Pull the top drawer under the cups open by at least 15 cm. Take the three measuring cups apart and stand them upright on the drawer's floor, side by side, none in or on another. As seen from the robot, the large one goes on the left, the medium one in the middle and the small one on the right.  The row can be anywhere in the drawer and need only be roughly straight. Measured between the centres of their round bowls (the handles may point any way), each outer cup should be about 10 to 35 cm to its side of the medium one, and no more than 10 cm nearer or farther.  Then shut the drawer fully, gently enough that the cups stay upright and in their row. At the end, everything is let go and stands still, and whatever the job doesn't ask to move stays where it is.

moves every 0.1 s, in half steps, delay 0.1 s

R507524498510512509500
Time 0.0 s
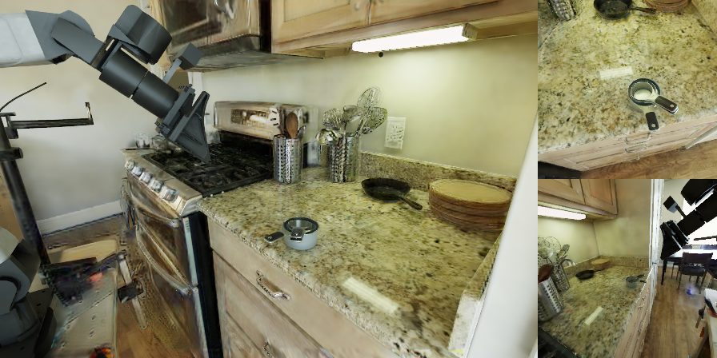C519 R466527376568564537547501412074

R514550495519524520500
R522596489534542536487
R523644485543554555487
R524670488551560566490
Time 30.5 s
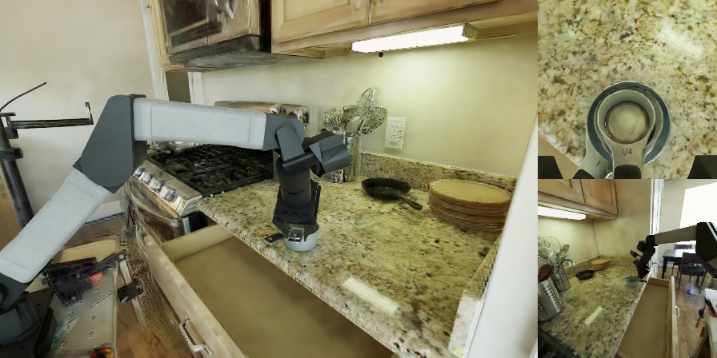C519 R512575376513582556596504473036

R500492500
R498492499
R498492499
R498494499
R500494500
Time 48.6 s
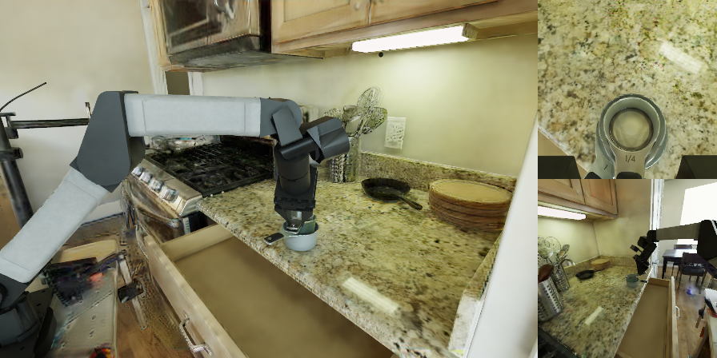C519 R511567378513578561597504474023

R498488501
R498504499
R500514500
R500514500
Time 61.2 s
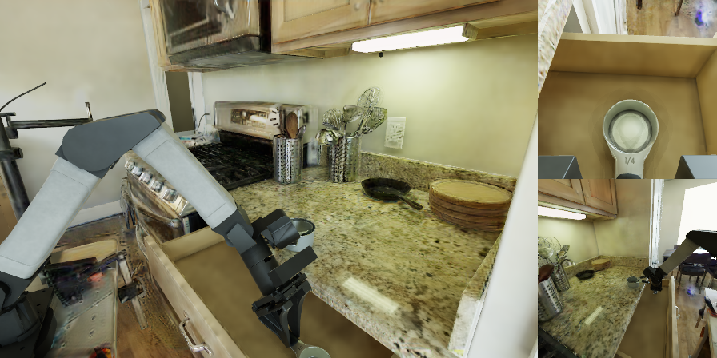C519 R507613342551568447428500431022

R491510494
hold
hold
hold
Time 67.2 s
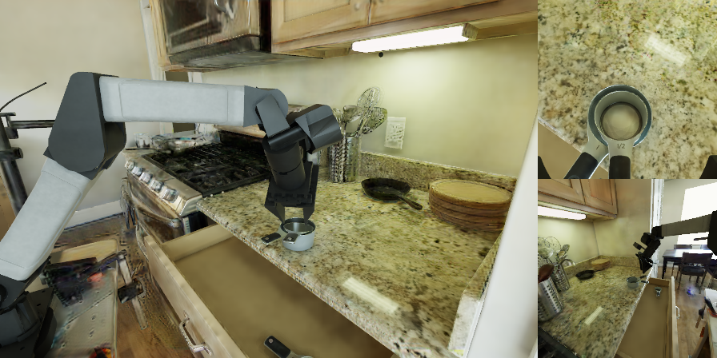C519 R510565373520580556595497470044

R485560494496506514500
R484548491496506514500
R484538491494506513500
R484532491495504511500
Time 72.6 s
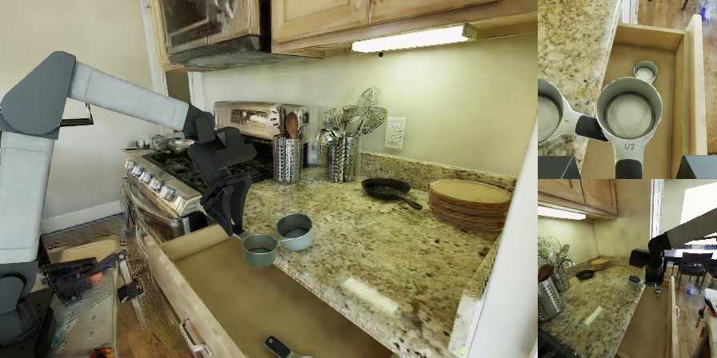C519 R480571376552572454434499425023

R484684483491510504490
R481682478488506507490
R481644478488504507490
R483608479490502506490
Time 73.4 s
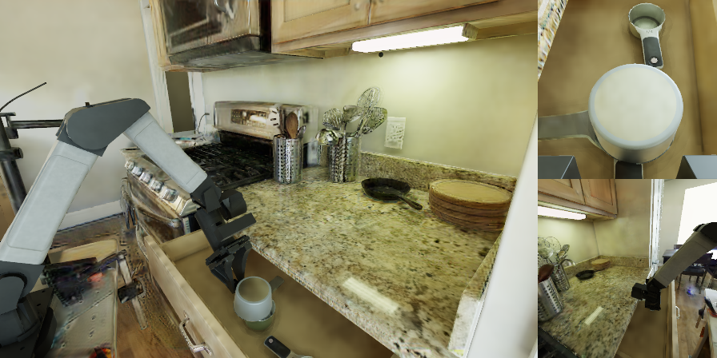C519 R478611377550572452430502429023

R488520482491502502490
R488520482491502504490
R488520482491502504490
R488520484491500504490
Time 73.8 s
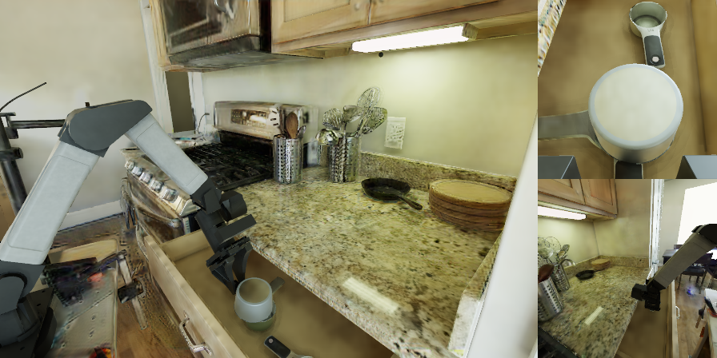C519 R479611377551572452430503429023

R488518484493500504490
R489516489495500505490
R491512494
R492510498
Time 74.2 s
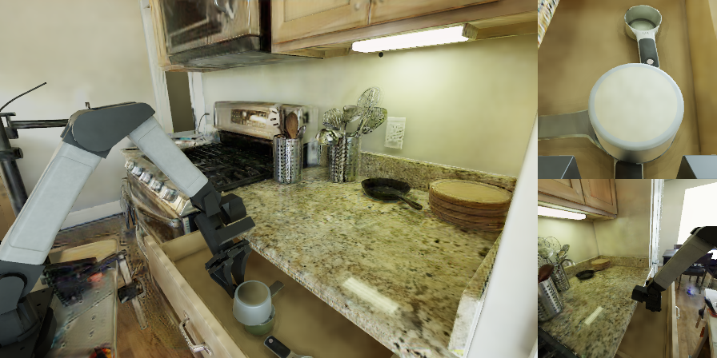C519 R478613375551570449429500429023

R494508500
R494506500
R494506500
R494506500
R494506500
R494506500
R496506501
R496504501
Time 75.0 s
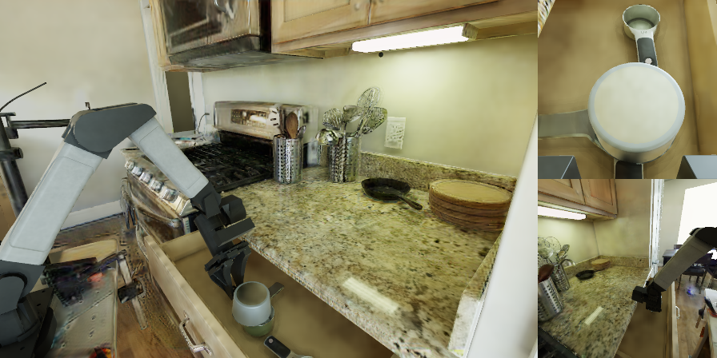C519 R478613374550570449429499429023

hold
hold
hold
hold
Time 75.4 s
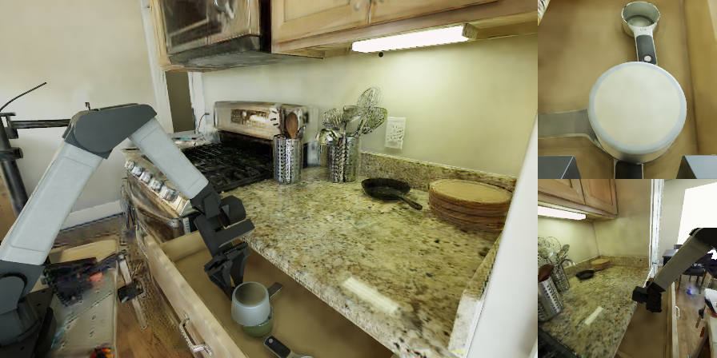C519 R477614374550570449429499429023

R501498502500496500490
R501496504500492500490
R500496508500486500490
R499492510500480500490
R499490512500476500490
R498488516501476502490
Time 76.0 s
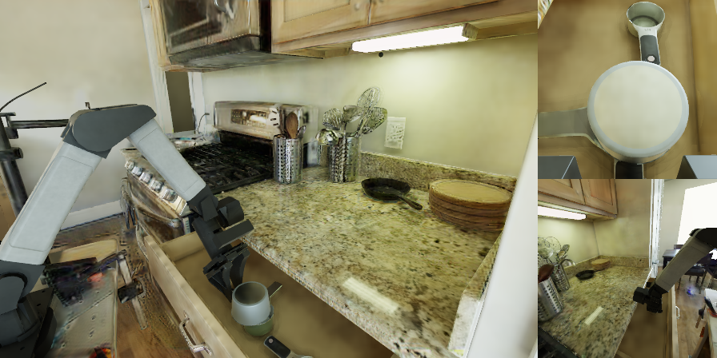C519 R477614374553569451433499426022

R499488518501474502490
R498488522503474503490
R498490522503472503490
R498490524505472504490
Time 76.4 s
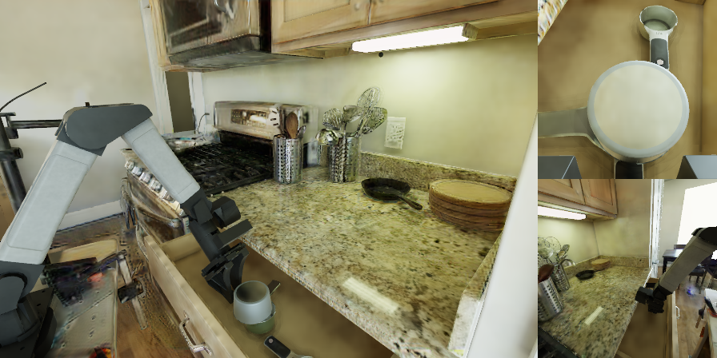C519 R477615374558568455441497419022

R497490526505472504490
R496490528507472504490
R497490526507474504490
R497490526507476504490
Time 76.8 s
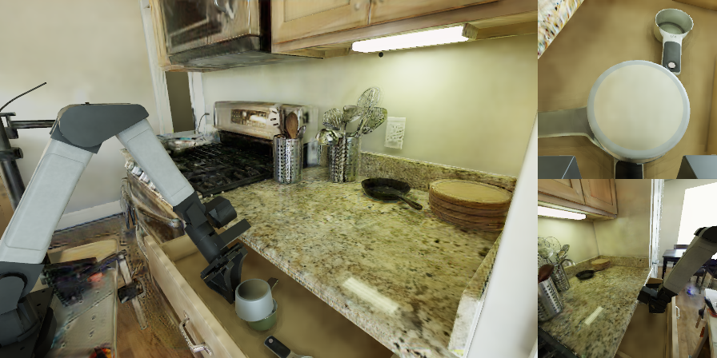C519 R477615374562568461450497414022

R498490524507482504490
R498490524507486504490
R498490522508490502517
R500490523510492503517
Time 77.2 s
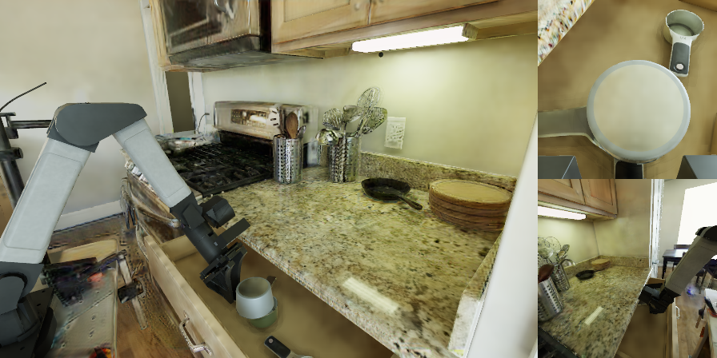C519 R476615375563569464455495411023

R500490523510492503516
R513478514504498493500
R519474505501502490500
R520474503499504487500
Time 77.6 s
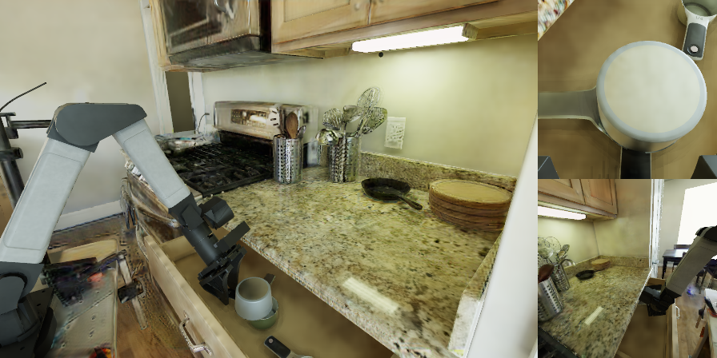C519 R473617377560574471459497409038

R518476501499504489500
R515482498498504491500
R513488499498504493500
R506482502
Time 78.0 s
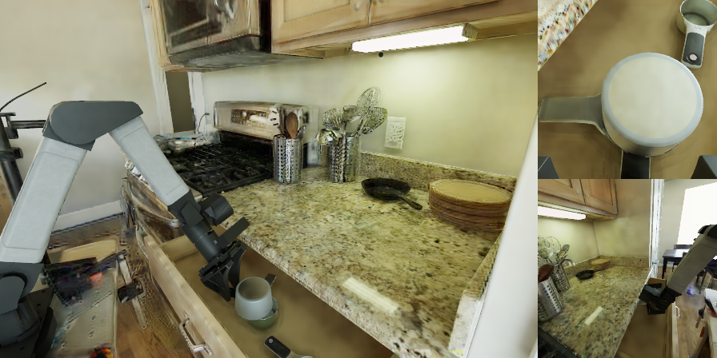C519 R475615377562572470459498409038

R500472506
R495466511502506499500
R498462516506512500500
R502472517512526503500
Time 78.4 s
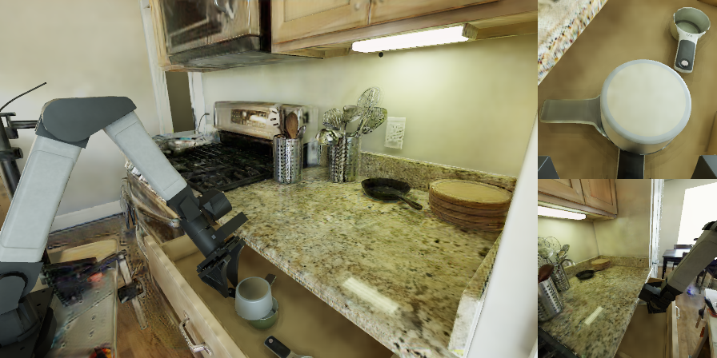C519 R474612377562572468459496409038

R504480516515538504500
R505486520518546503500
R505496520519552505500
R501508519519554507500
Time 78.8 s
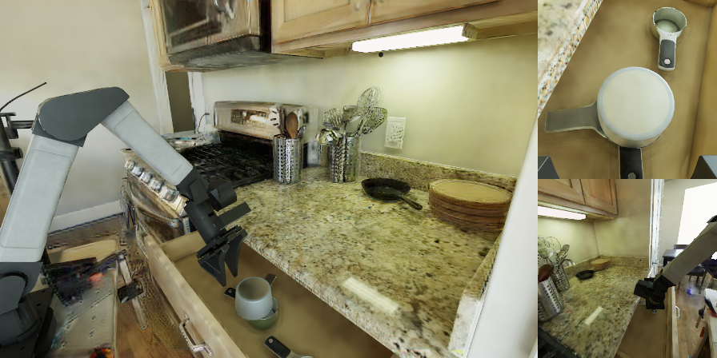C519 R474604379554575460444496417038

R498522516520554512500
R494528513518550511500
R496528514518546511500
R496528507512534508500
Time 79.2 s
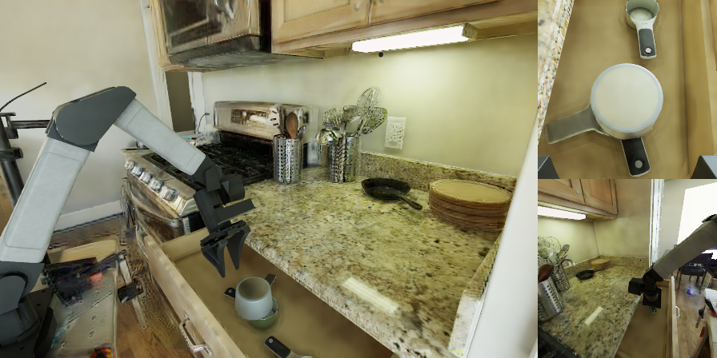C519 R474602382541579454427499432038

R497530503509522506500
R492532498504514507500
R491532494501508511500
R490532491499506510500
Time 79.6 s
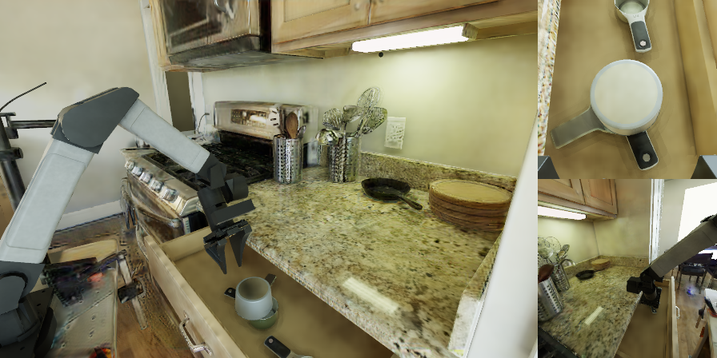C519 R475601383538581455421503439038

R490532491499506510500
R492526492499506510500
R495514495500504506500
R500504500
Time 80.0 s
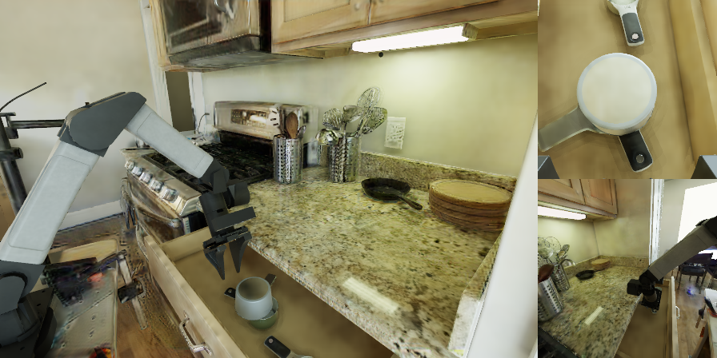C519 R473605382534582453420500440038

hold
hold
hold
R502498501500498500462
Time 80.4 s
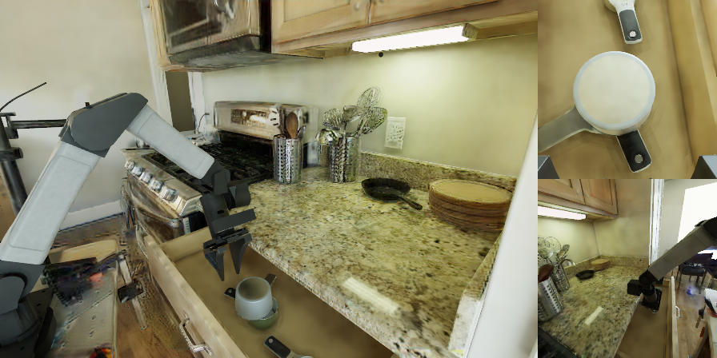C519 R473606382533582454419499441038

R500498500498498499462
R500498500498500499478
hold
hold
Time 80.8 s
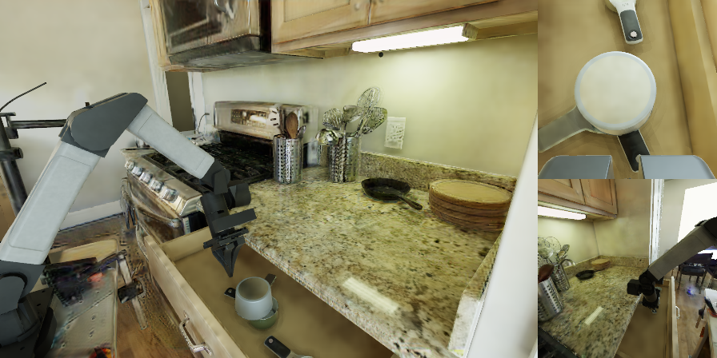C519 R473605382533582454419499441000

hold
R509506498
R518510496498502499500
R526516495498504499500
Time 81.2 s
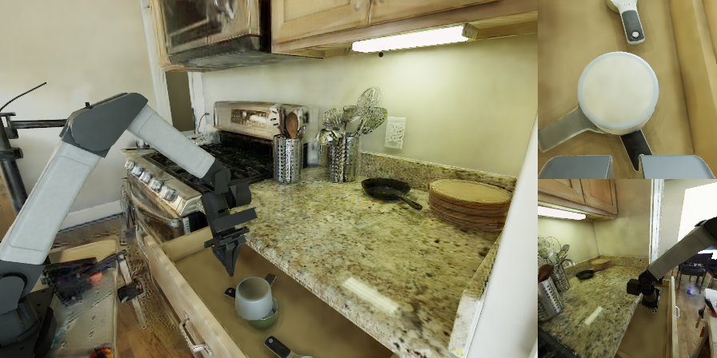C519 R474606383533582454419500441000

R531522492498508499500
R524530490
R515536492
R504536493
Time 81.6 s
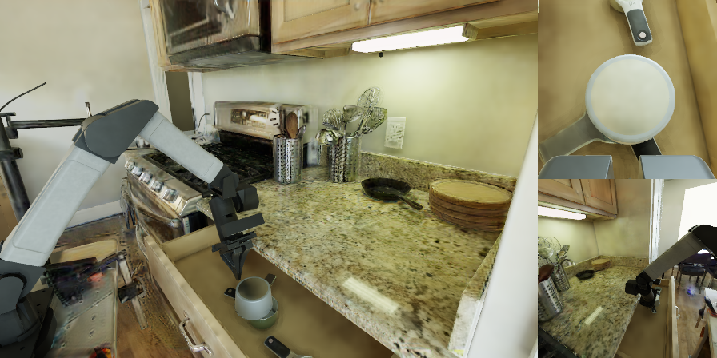C519 R478608382532582453417499444000

R505534495
R497522487
R491514479
R482510468
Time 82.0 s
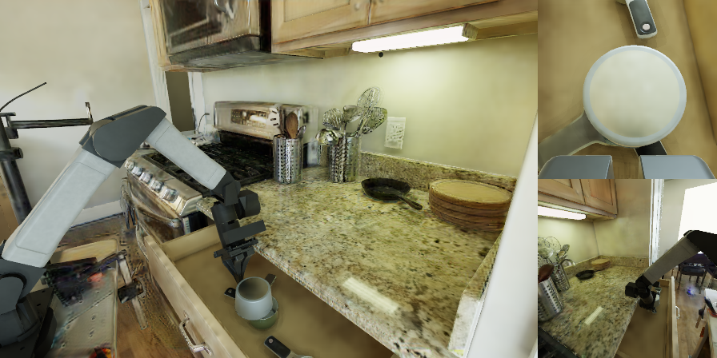C519 R479613383532582453417500444000

R475506462
R475496462
R482484466
R488476468
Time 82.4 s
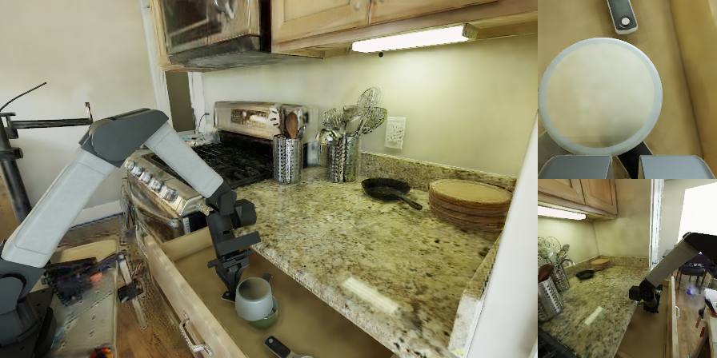C519 R474618378529582451417496445000

R490474468
R489476464
R490480462501500498500
R490480460501504498500
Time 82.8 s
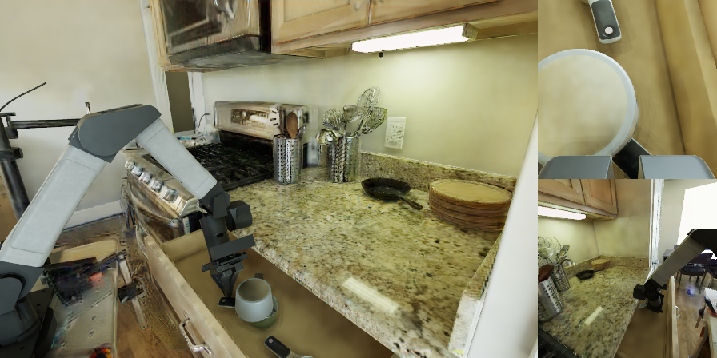C519 R472617373529582451416498446000

R493482459501508498500
R496482460501510496500
R500482463501512496500
R502482461502514494500
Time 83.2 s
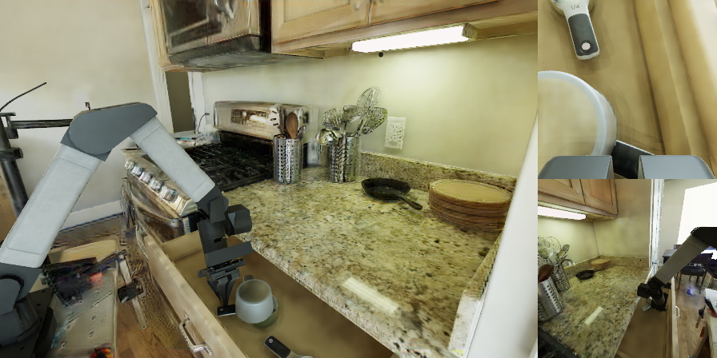C519 R471616367526582449414496449000

R504482462502514494500
R504482462502516494500
R506482464502516494500
R504482470502512494500
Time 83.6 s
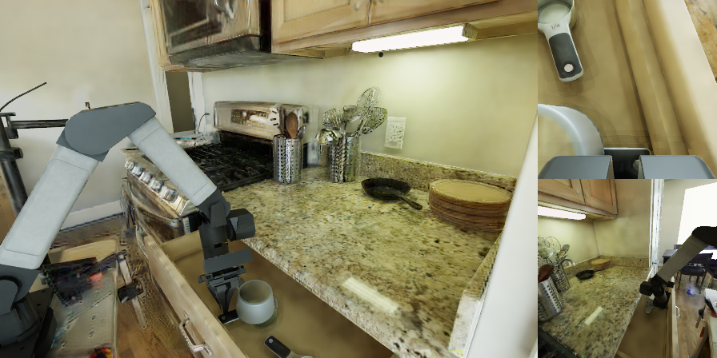C519 R472616362523582448411497455000

R504482478501508496500
R500482485501504496500
R501482490
R500482492
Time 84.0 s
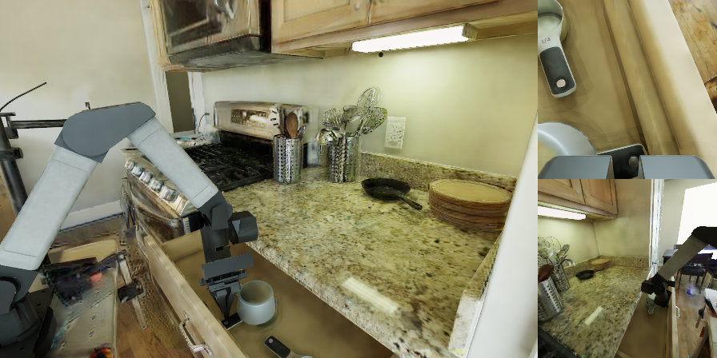C519 R473616359521582447409497460000

R498482491
R498482491
R496482491
R496474499
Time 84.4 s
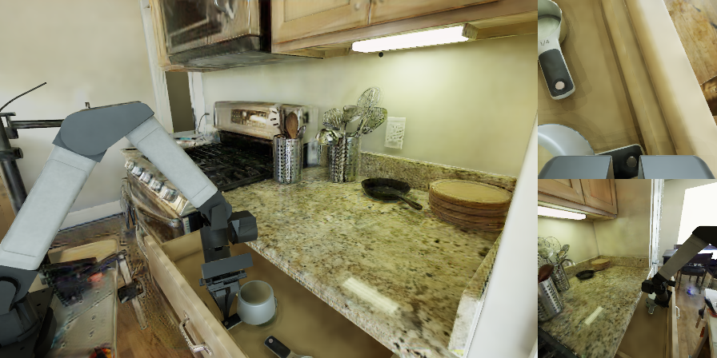C519 R473615359521582447408498460000

R496468507
R497462518502498501514
R502458530506494500506
R513446559520478503513
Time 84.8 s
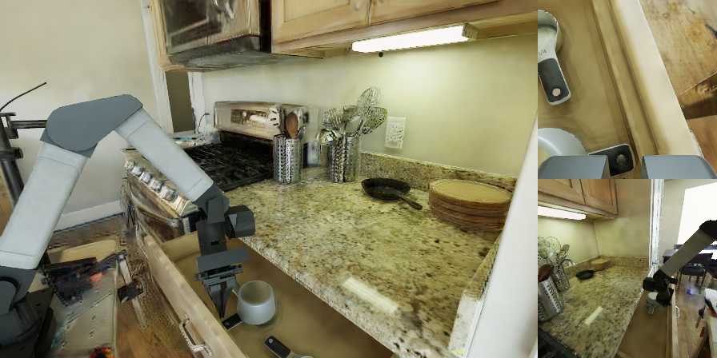C519 R471611357519582446408496461006

R519434588531464508506
R519440590532460511513
R511452582530462512500
R499474556520472512500
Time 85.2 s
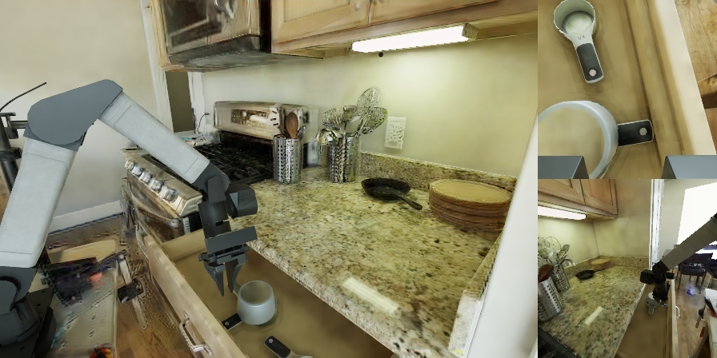C519 R474602366524588459413500450019

R496488536512482509500
R499494527507488504500
R504492524506490502500
R504492522504492499500
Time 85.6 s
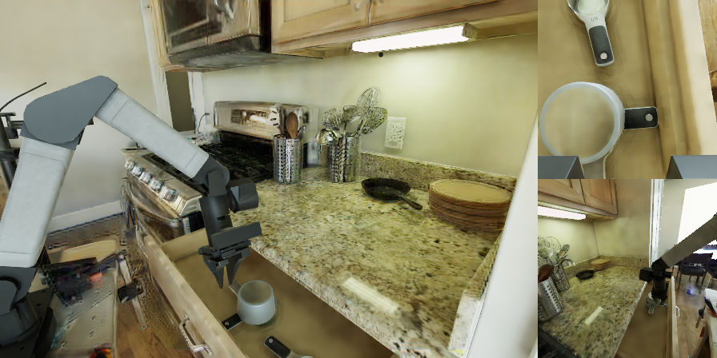C519 R473601369521591464417498445020

R504492522504492499500
R505494518504494499500
R505496512
R503498505
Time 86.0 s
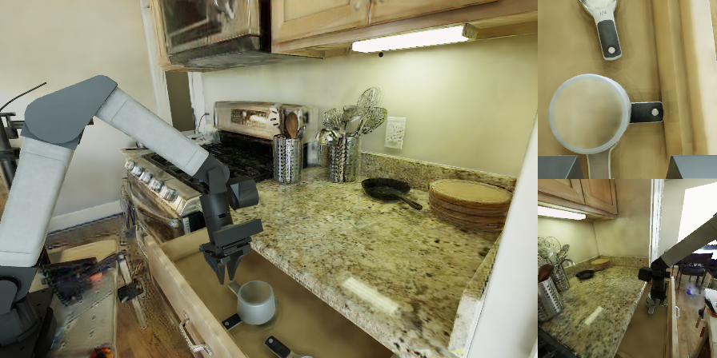C519 R473600371522591466419499442020

hold
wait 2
R499494504506478510500
R498486506512456518500
R498478508517430529500
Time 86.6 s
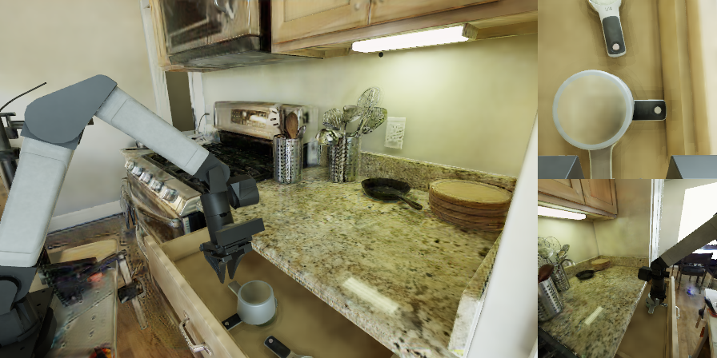C519 R473600372522593469422497437020

R498470508521412537500
R496468507524398542500
R488476507525390544500
R483496508518378542500
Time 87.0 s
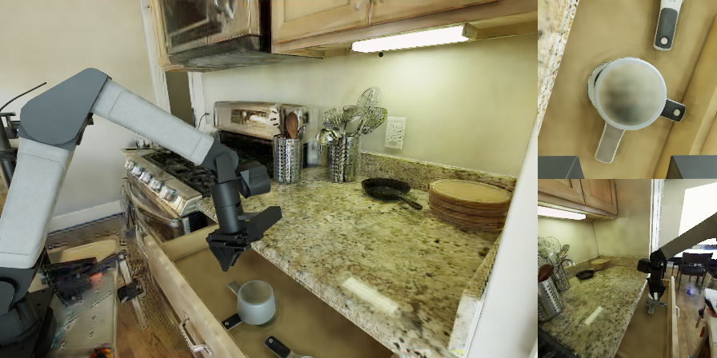C519 R474592375516598488455497411020

R480514505509370536500
R481522503501358527500
R485522502497350518500
R488520507494342513500
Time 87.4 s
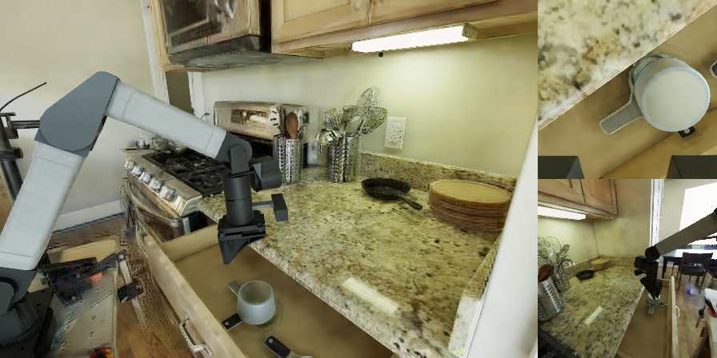C519 R473589377506600500517499401020

R490522506492340512500
R493524502489340511500
R498528499487342511500
R498532501476342510509
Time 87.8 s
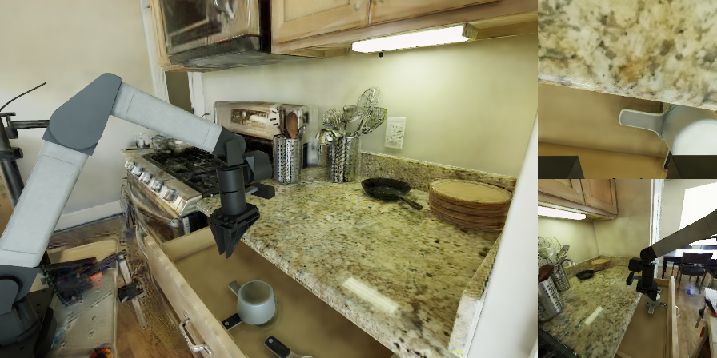C519 R471588381503600502582499443020

R496536501467344508509
R493542496458344503512
R498542491455344498506
R509538484446376492506
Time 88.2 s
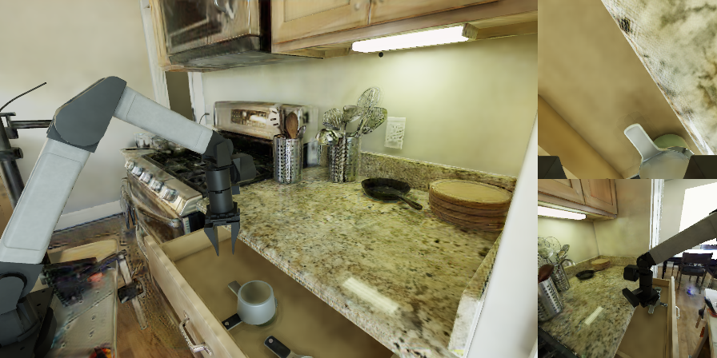C519 R470591385503600496599497510033

R517530482441408482500
R526528480441446472500
R523540469438472469500
R511544459449490480500
